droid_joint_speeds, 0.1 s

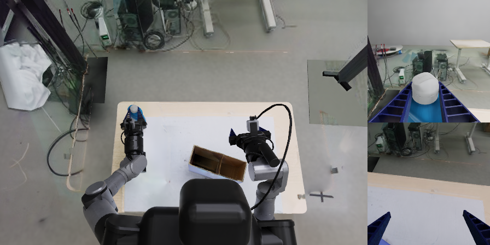R joints -10 -6 -6 -139 -14 87 -93, 434 -212 299, 79 14 -59, 16 -99 -1, 103. L joints -31 37 -56 -59 -79 49 -53, 574 296 180, 100 8 0, 8 -100 0, 38. Camera 57 31 1389, 35 1 -94, 1 -100 -1

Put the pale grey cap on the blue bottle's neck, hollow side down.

[0.00, 0.00, 0.00, 0.00, 0.00, 0.00, 0.00, 0.00, 0.02, 0.03, 0.01, -0.09, 0.05, -0.01, 0.10, 0.44]
